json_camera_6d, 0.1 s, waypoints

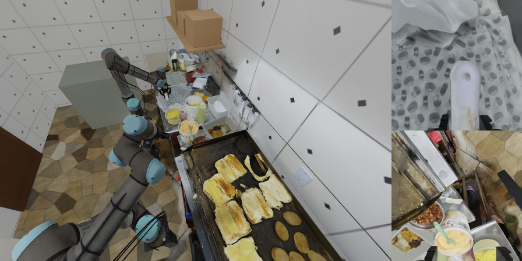R -188 31 849, 11 17 98, -97 -18 14, 65. L -328 -378 1711, 5 74 67, -95 24 -20, 36. Camera 1232, 0 -63 -78
{"right": {"position": [-0.188, 0.031, 0.849], "rotation": [-0.204, 0.969, -0.143, -0.973, -0.184, 0.140], "gripper": 0.065}, "left": {"position": [-0.328, -0.378, 1.711], "rotation": [0.308, 0.626, -0.717, -0.950, 0.242, -0.196], "gripper": 0.036}}

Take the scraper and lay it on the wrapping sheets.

{"right": {"position": [-0.188, 0.031, 0.849], "rotation": [-0.201, 0.969, -0.144, -0.973, -0.181, 0.140], "gripper": 0.065}, "left": {"position": [-0.328, -0.362, 1.729], "rotation": [0.309, 0.622, -0.720, -0.949, 0.247, -0.194], "gripper": 0.000}}
